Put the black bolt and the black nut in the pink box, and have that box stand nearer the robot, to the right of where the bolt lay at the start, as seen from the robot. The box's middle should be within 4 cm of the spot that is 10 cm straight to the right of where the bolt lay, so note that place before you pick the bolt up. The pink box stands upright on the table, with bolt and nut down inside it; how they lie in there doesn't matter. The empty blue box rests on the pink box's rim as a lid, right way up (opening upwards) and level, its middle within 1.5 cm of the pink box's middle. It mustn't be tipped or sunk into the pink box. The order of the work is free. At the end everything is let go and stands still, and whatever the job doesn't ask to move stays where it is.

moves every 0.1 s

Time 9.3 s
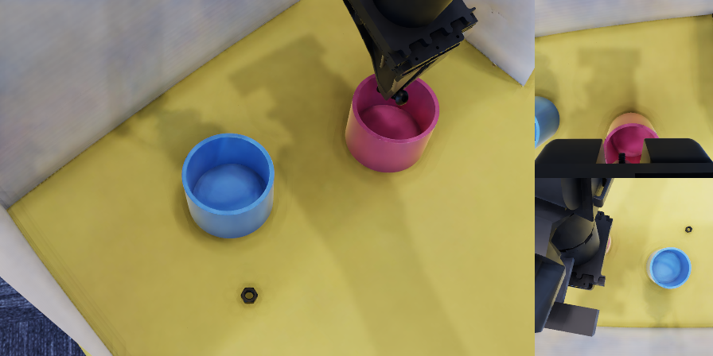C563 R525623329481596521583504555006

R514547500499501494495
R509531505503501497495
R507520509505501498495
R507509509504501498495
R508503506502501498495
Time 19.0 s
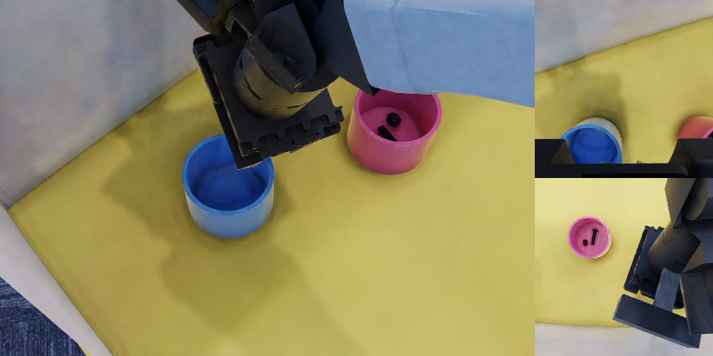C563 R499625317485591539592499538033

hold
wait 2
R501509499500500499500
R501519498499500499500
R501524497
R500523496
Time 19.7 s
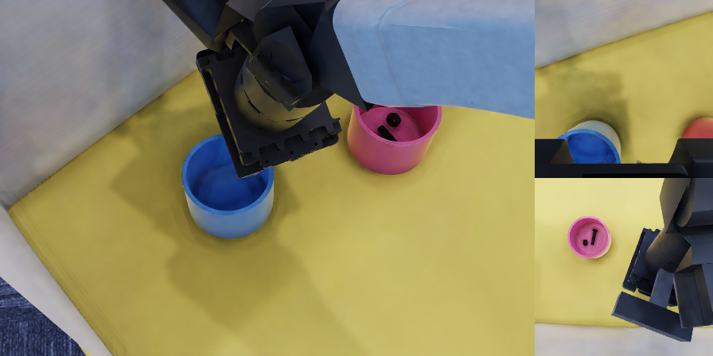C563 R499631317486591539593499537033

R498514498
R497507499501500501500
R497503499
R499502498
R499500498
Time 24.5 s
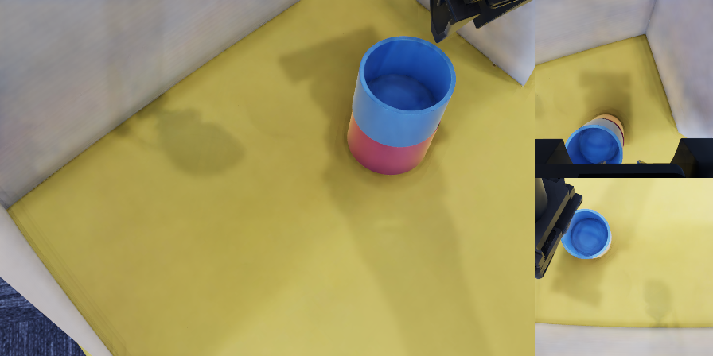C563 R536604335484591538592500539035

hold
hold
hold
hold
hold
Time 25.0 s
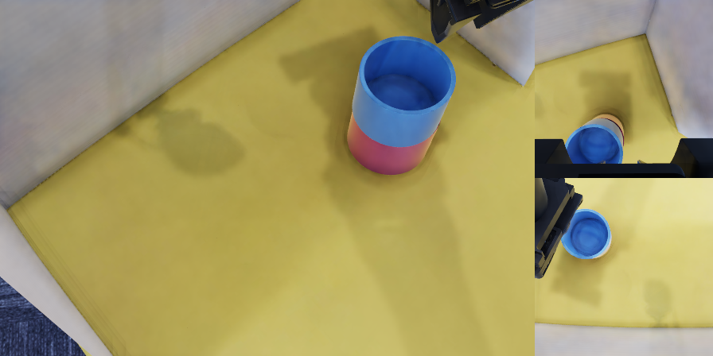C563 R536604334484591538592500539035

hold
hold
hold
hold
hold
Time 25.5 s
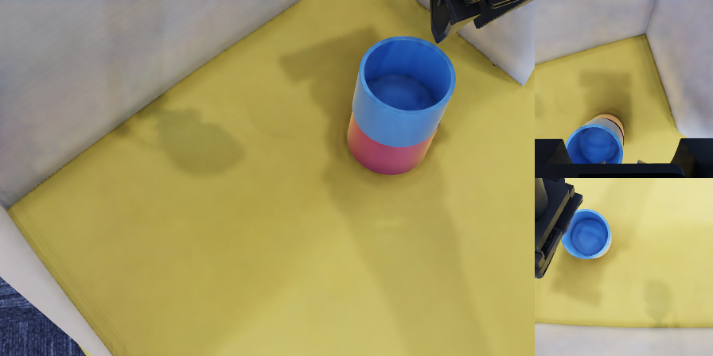C563 R536604334484591538592500539035

hold
hold
hold
hold
hold
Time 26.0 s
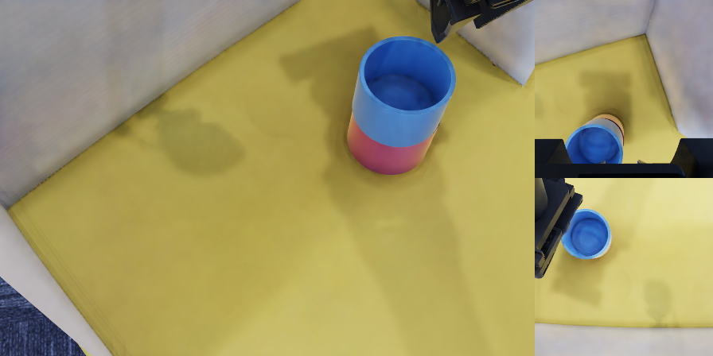C563 R536604334484591538592500539035

done
